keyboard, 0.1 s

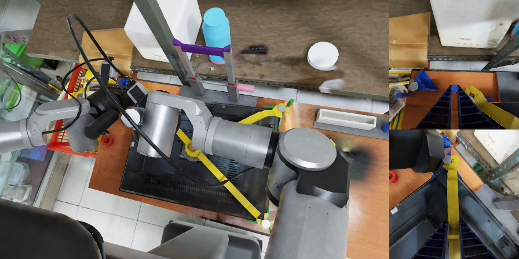R -239 715 243, -33 86 40, 76 -1 66, 18. L -353 745 359, 14 70 70, 98 0 -19, 11. Camera 854, -19 95 25, 98 20 0

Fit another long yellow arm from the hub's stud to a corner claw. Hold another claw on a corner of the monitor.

R> a1 s1 x18 L> x11
